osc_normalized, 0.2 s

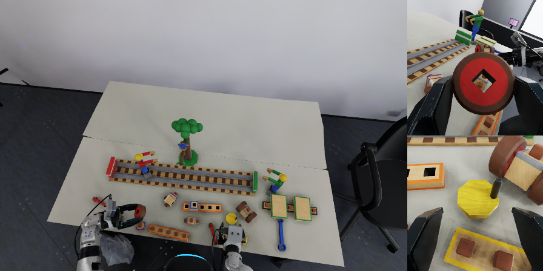R 238 -129 36, 85 -1 -53, -2 -100 -2, 63. L 237 215 135, 34 -94 -1, -89 -32 33, 51. Camera 49 -21 1073, 49 3 -87, 9 -100 1

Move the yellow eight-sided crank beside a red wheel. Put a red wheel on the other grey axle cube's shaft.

[0.007, -0.001, -0.002, 0.000, 0.000, 0.000, -0.56, 0.000, 0.000, 0.000, 0.000, 0.000, 0.000, 0.76]
